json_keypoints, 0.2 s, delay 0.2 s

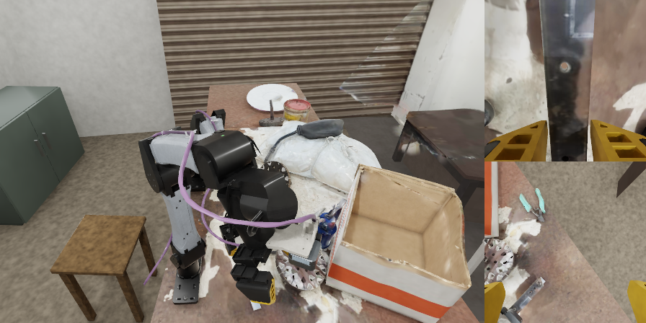R 214 -452 331, 43 -24 -87, -49 -87 0, 92. L 155 -213 77, 2 -13 -99, -96 -28 1, 29. Camera 130 -753 798, 4 81 -59, 100 -5 0
{"right": {"points": [163.2, -423.0, 435.6, 242.1, -403.1, 331.2, 186.7, -500.4, 330.8]}, "left": {"points": [152.6, -197.6, 196.4, 131.9, -219.9, 77.7, 178.7, -206.1, 77.0]}}

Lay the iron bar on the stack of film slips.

{"right": {"points": [163.2, -423.0, 435.6, 242.3, -402.8, 331.2, 186.5, -500.7, 330.7]}, "left": {"points": [158.7, -227.3, 190.9, 158.7, -262.0, 75.6, 177.8, -256.1, 75.6]}}
